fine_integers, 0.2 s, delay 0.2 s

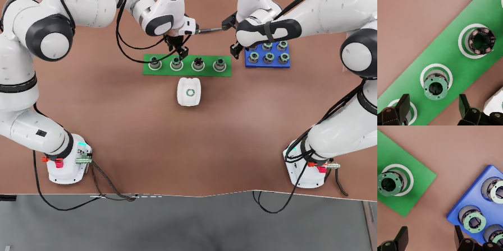R 453 -247 119, -3 -9 -100, 64 -77 5, 64. L 454 63 99, -2 -1 -100, -71 -70 2, 64. Camera -238 3 1142, 31 -1 -95, 2 -100 1
45299,-24674,11884,28843,10385,-950,6354,45353,6258,9917,28813,-12057,-182,6429

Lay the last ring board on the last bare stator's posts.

42588,-19983,11443,28605,11307,-1010,6408,44543,10198,10801,28923,-11772,-196,8523
